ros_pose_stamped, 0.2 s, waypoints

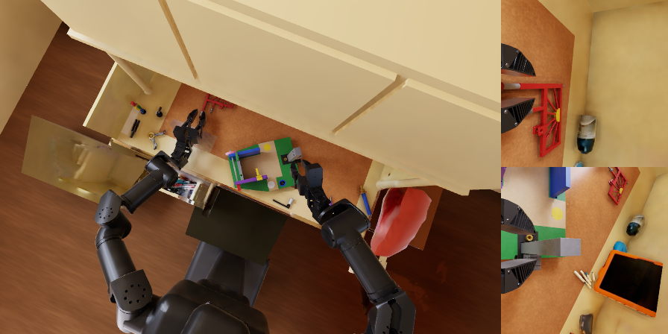R 597 -86 171, 58 41 -71, 58 -82 -1, 31. L 672 398 34, 96 8 -27, 9 -100 3, 27. Camera 413 46 1126, 11 4 -99, 38 -93 0
right_pose: {position: {x: 0.5973, y: -0.0861, z: 0.1706}, orientation: {x: -0.881, y: -0.278, z: -0.364, w: 0.118}}
right_gripper: {position: 0.0313}
left_pose: {position: {x: 0.6717, y: 0.3980, z: 0.0343}, orientation: {x: -0.797, y: -0.046, z: -0.602, w: 0.015}}
left_gripper: {position: 0.0274}

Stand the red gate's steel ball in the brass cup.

right_pose: {position: {x: 0.5974, y: -0.0862, z: 0.1705}, orientation: {x: -0.881, y: -0.277, z: -0.364, w: 0.117}}
right_gripper: {position: 0.0323}
left_pose: {position: {x: 0.6757, y: 0.3986, z: 0.0344}, orientation: {x: -0.796, y: -0.045, z: -0.603, w: 0.015}}
